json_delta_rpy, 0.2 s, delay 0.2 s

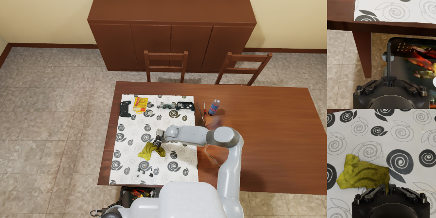R 468 109 22, 5 44 -90, 98 -18 -3, 9. L 85 319 -70, 49 -12 -86, -2 -99 13, 6. Camera 60 28 1347, 47 1 -89, 2 -100 0

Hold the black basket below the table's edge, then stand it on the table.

{"right": {"position": {"x": 0.4, "y": 4.1, "z": -0.1}, "rotation": {"roll": -0.1, "pitch": -0.4, "yaw": 0.0}, "grip": 0.00}, "left": {"position": {"x": 4.5, "y": -0.1, "z": -0.4}, "grip": 0.00}}
